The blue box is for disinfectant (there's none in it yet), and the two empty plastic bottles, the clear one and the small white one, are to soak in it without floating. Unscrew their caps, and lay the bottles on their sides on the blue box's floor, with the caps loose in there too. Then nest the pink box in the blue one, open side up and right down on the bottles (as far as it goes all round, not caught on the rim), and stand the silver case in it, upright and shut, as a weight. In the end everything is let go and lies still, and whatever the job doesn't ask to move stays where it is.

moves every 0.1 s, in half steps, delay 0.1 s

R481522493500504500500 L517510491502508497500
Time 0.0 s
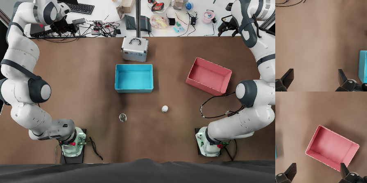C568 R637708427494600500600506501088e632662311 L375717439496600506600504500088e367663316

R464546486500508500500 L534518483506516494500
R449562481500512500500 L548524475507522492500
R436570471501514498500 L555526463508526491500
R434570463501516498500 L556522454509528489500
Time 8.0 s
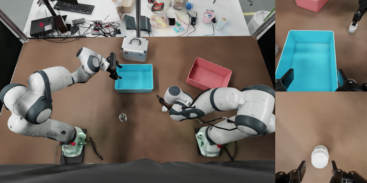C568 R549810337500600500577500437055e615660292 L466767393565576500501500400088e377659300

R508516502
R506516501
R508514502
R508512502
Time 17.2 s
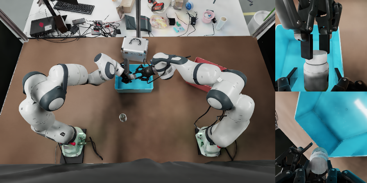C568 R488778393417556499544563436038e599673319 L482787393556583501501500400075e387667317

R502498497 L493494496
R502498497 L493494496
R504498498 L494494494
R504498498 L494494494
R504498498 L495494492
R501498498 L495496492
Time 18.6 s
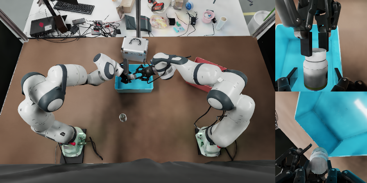C568 R488778393417556499544563436038e599673319 L481786392556583501501500400075e386666316

L504500500499498502460
L507500500499498502460
L507500500499500502460
L507500500500500500460
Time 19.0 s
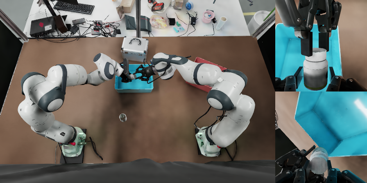C568 R488778393417556499544563436038e599673319 L481786392556583501501500400051e386666316

L506500501500500500460
L508500502500500500460
L508500502500500500460
L508500502
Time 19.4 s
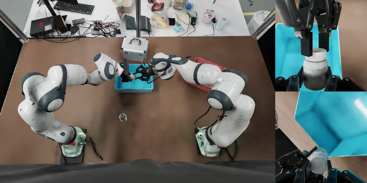C568 R488778393417556499544563436038e599673319 L481786392556583500501500400046e386666316

R500500500514490499490 L508500502
R500500500529480501490 L508500502
R500500500557460502490 L508500502
R500500500579446501490 L508500502
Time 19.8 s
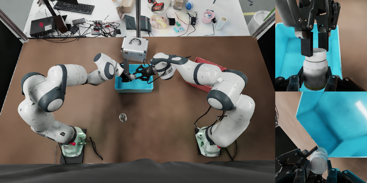C568 R488778393417556499547568443038e599673319 L481786392555583500501500400046e386666316

R500500500592436502490 L506500501
R500498500602430501490 L506502501
R497498501604428502490 L503504499
R496496500604428502490 L500506500
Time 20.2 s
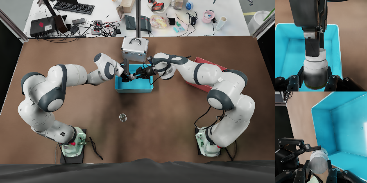C568 R489779393417556499556582491039e599673319 L481786393555583501502500400047e387666316

R494494499607428501490 L496510500
R494494499607428501490 L494512499
R491492499607428501490 L489514498
R492492498607428501490 L487518499
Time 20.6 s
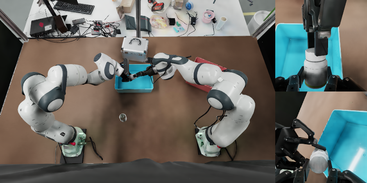C568 R489779393417556499548571551039e599673319 L481786393555583501502500400046e387666316

R491490499604428502490 L483520497
R490488501604428502490 L479524497
R488488500604430502490 L474528496
R488488500601430503490 L469530498
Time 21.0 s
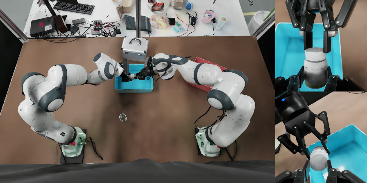C568 R489780393418557499521532592038e599673319 L480786393555583501502500400046e386666316

R487488499601432503490 L468530499
R488488497599432502490 L467530501
R488488497572450501490 L473524502
R489488498557460502490 L475522503
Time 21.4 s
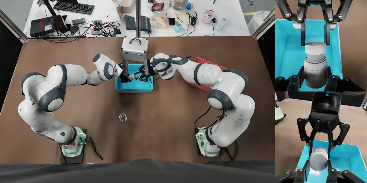C568 R489779393417556499488484598038e599673319 L478788392554584500501499400046e386666316

R492492502550466502490 L476518504
R497498505538476499490 L475518506
R499500506523486500490 L474520505
R499502506512492500490 L475518506
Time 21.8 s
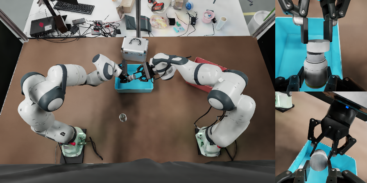C568 R488778392417556499473463589038e600673319 L477789392554584500501499400046e386666316

R499502506507496500490 L478516505
R499502506507498500490 L482514506
R499502506507498500490 L482514506
R499502506 L482514506
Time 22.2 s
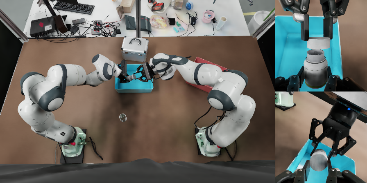C568 R488778392417556499472460587038e600673319 L476790392555584500501499400046e386666316

R499502506 L485512505
R499502506 L491508504
R499502506
R499502506
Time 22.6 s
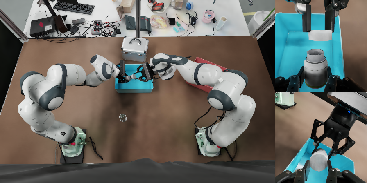C568 R488778392417556499471458586038e600673319 L473792393555583500502499400046e385666317

R498502503 L505498499
R499504502
R497504501
hold
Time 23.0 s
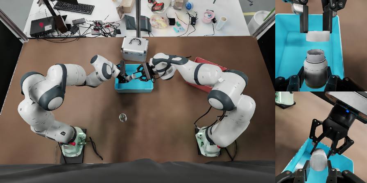C568 R488778393417556499471458586038e600673319 L474792393556583500501499400046e386666317

hold
hold
hold
hold
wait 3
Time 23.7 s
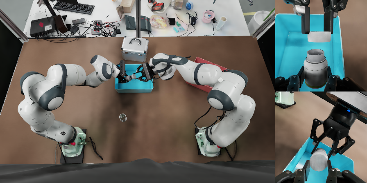C568 R488778392417556499471458586038e599673319 L474792393556583501501500400046e385666317

hold
hold
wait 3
R516502508508490491490 L499506506495486504490
R532504512516480482490 L496510511492472509490
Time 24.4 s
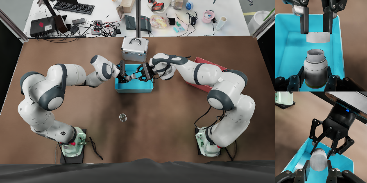C568 R488778393417556500471458586038e599673319 L474792393556583501502500400046e386666317

R547506519521470473490 L495516516487460513490
R557506522523468470490 L495520516485454517490
R559504519522468467490 L493522519484454518490
R560502513522466467490 L491522523484452518490
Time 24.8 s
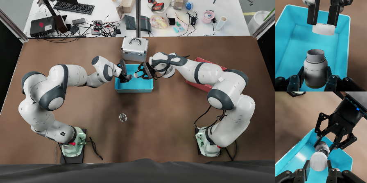C568 R493780397424565497455452575038e600673320 L474793395551586506521494402046e387667317

R560502508521466466490 L490522524484452518490
R561500507521466466490 L491522527487452518490
R562498505521466466490 L492520528487452518490
R563496503521468466490 L496520530487452518490
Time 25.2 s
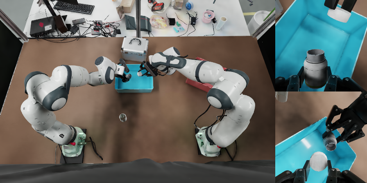C568 R500781401436577496436450558038e600673320 L472796397542590510545489412046e390667317

R566494503522468464490 L498520531487452518490
R569494502522468464490 L500518535487452518490
R571494503520468463490 L501520533485452517490
R573494502520470463490 L499522532484452518490
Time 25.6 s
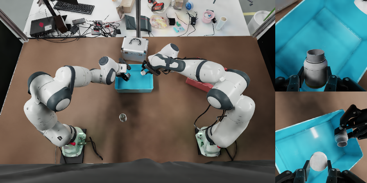C568 R507783405449586498420454538038e600673319 L470799399532594513567487427046e393669317

R559492498513478471490 L498524531484452518490
R545492492507488481490 L498524531483452520490
R534490486501494487490 L499524529485452521490
R530490485499498490490 L499526529485452521490
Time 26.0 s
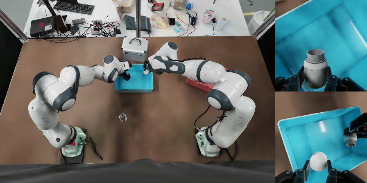C568 R512783407458591500412460526038e600672318 L470802401523597511583486446046e398671318

R530490485499498490490 L497526528487450522490
R530490485499500490490e521488492 L495526527487450522490
R525490485498500492490e520488494 L495526527488452523490
R518492485496502495490 L495526527487452525490
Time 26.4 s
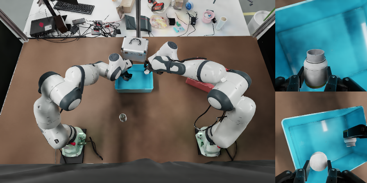C568 R514782406461592501410462524038e601672318 L470806402514599506595488470046e403674320

R513496487 L493528526488454523490
R509500493 L493528526490454524490
R502504497 L492542525495468520490
R497504501 L493552524499480518490
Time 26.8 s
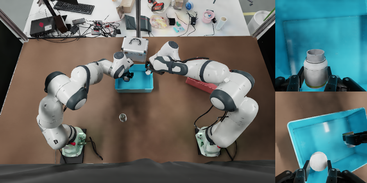C568 R516781404463593499410464525038e603670317 L470811402506600500600494493046e408679322

R496504502 L491554523501492514490
R495502504 L492538521503496511490
R497502505 L496530523504496509490
R496502507 L498522522505496508490
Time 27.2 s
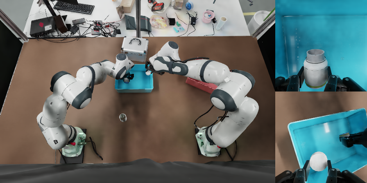C568 R516781404463593499410464525038e603670317 L469819402503600498600497498046e411683325

R496502507 L499520521504496505490
R496502507 L499516521504498505490
R497502505 L500516519504498505490
R497502505 L502516520504498505490
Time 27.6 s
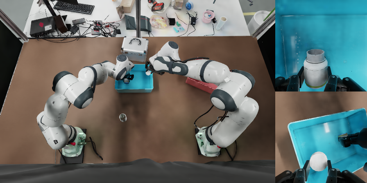C568 R516781404463593499410464525038e603670317 L469822403502600498600498498046e413685326

R497502505 L503516518504498505490
R497502505 L503516518
R497502505 L504516516
R497502505 L504516516
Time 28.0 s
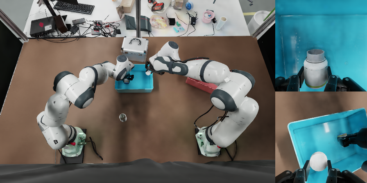C568 R516781404463593499410464525038e603670317 L469823403502600499600498498046e413686326

R497502505e505502510 L504516516
R498502503e505502510 L504516516
R498504503 L504516516
R499502502 L502516515
L500512512
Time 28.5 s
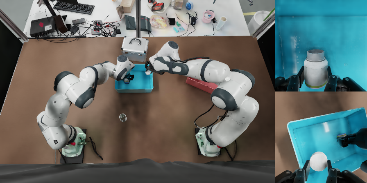C568 R516782405463593499410464525038e604670318 L469824404502600499600498499046e414686326

L495512509
L492512505
L492512502
L492512502
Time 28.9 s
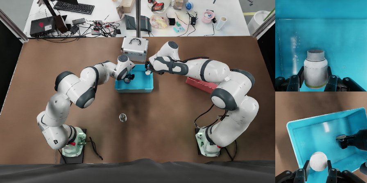C568 R516782405463593499410464525038e604670318 L470824405501600500600499500046e414687327

L492510502
L492510502
L492510502
L492510502
L492510502
L492510502
L492510502501500503520
L492510502501500503520
L492510502501500503520
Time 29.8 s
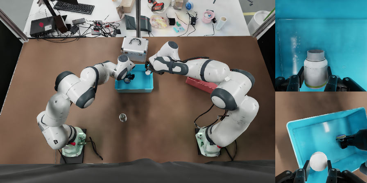C568 R516782405463593499410464525038e604670318 L470824405501600500600499500050e415688327

L492508502501500503513
L498492503
L501478503
L499470502
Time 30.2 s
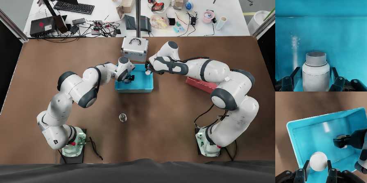C568 R516782405463593499410464525038e604670318 L469829405499600500600501500066e416690328

L497474498
L492480490
L491486488
L490492485
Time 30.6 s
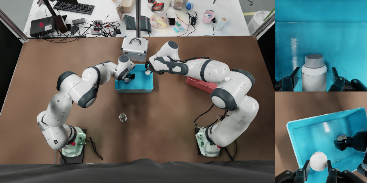C568 R516782405463593499410464525038e604670318 L470826407500600501600500500066e416689328

L492498486
L491502488
L493474491
L498444496
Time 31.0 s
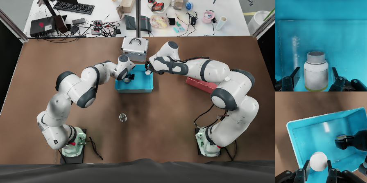C568 R516782405463593499410464525038e604670318 L469825405500600500600500500066e415688327

L501414498
L501396498
L499402497
L498406496
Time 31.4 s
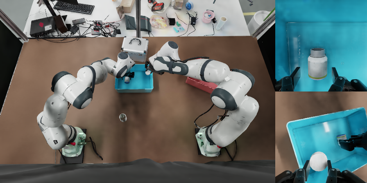C568 R516782405463593499410464525038e604670318 L469814405499600500600501500066e411683324

L498410496
L501422498
L499420490
L497418482
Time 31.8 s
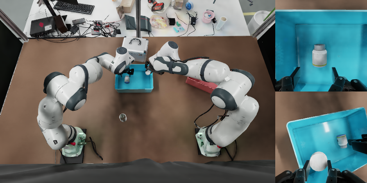C568 R516782405463593499410464525038e604670318 L469802405499600500600501500066e407677321

L495424478
L487434460
L478442443
L477456437
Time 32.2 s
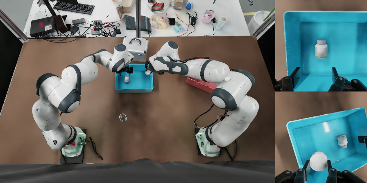C568 R516782405463593499410464525038e604670318 L467790401499600500600501500066e401671315

L473470425
L470478419
L471486424
L473490421
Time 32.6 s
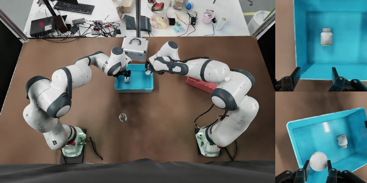C568 R516782405463593499410464525038e604670318 L462785390498600499600502500066e394666309

L476490420503502495500
L482490426503502495500
L486488422504510493500
Re510500506 L491486418504518493500
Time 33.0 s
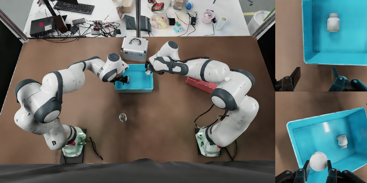C568 R516782405463593499410464525038e604670318 L457785378497600498600503499066e386661303

Re510500506 L496486425504522493500
R481504493501500494490 L499484420504526493500
R461510488500500488490 L503484418504530493500
R448512482499502486490 L507486427504528493500
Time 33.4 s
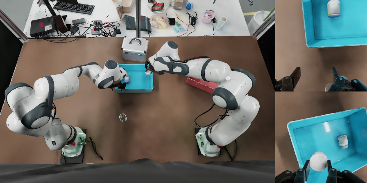C568 R516782404464593499410465525038e605670319 L454785366497600498600503492066e379659298

R425516478499500483490 L513486424505530491500
R415522479498500480490 L517486421505532491500
R417526487498500480490 L520486428504530493500
R416534492497500477490 L527486425504532493500
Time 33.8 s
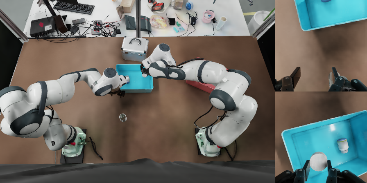C568 R508782399472596501407473526038e601672318 L453785351497600498598503478066e372658292

R417538494498500476490 L532486424504532493500
R422538497497500477490 L534486432504530493500
R424550499498500476490 L538490429504530493500
R428560499498500476490 L540492426502532492500
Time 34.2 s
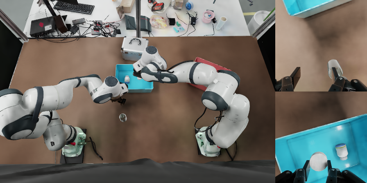C568 R497785395483598500405483526038e592677320 L455785339496600498594503465066e368657288

R436564501498500476490 L540494430502530492500
R447576503499500478490 L541506429501530491500
R456586506499498478490 L543516428501530491500
R467582508500498481490 L542520434501528491500
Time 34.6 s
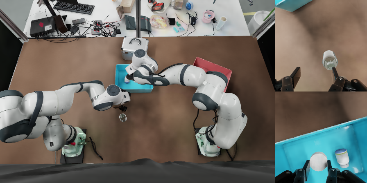C568 R490793393493600500404493527038e584685323 L458786327496600500588504453066e367657286

R475590511499498486490 L537534450498520492500
R479596511501498491490 L535548470498514492500
R485582510501498494490 L533548485497508493500
R485582510 L531538495497504493500
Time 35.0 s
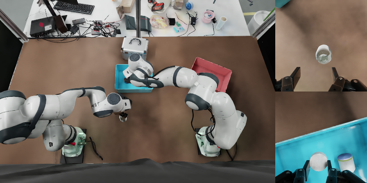C568 R489805393499600499404499527038e578693325 L459791319497600502583503445066e368657285

R485576510 L533524499496504495500
R483572509 L537510501496502495500
R483556509 L536504503497502493500
R483550509 L536500503497502493500
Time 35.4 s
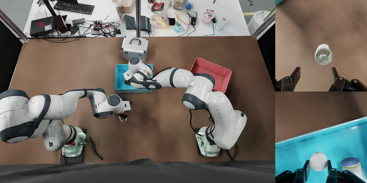C568 R489815393499600498404500527038e576698327 L459795319497600502583503445066e371657286

R485544510 L536500503497502493500
R485540510 L532502501496502495500
R485538510 L525502501
R485536510 L519502504
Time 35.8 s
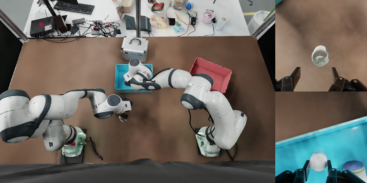C568 R489819393499600498404500527038e575700328 L462794318500600501583501444066e372657286

R485536510 L510502506
R485536510 L504500505
R486534508
R486532508 L497498498
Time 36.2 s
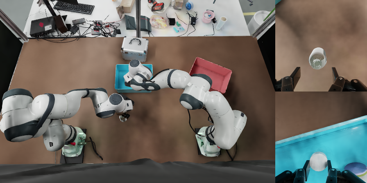C568 R489822393499600498404500527038e574702329 L464795319500600500583500444066e374657287

R486526508 L495496497
R486522508 L495496497
R486518508 L495496497
R486516508 L495496497
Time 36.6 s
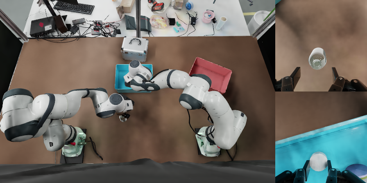C568 R488824393499600498404500527038e573703329 L464795319500600500583500444066e374657287

R487516506 L495496497
R490512505 L495496497
R493508503 L494496499
R496504502 L494496499
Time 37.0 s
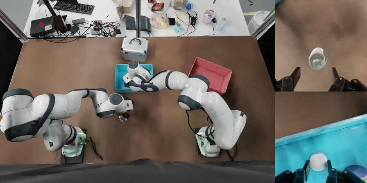C568 R487826394500600500403500526038e572705328 L464795319500600500583500444066e374657287

L494496499
L494496499
L494496499
L494498499
L494498499
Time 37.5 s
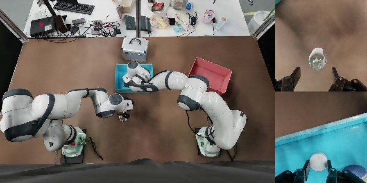C568 R486826394500600500403500526038e571706328 L464795319500600500583500444066e374657287

L497500498
hold
hold
hold
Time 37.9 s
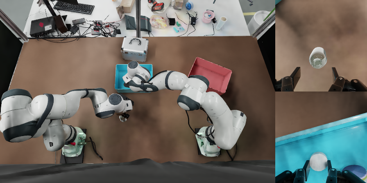C568 R486826394500600500403500526038e571706328 L463795319500600500583500444066e373657287

hold
R502502501498502499517 L500510500500500500478
R503502499498502499517 L500518500500500500478
R503502499498502499517 L502526501500500500480
R503502499500500500513 L504534500
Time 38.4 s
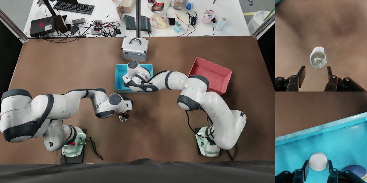C568 R486826394500600500404500526048e571706328 L462795319500600500583500444046e373657287

R501466498 L508536502
R499428497 L511540504
R501406498 L514540504
R510386492 L516538505
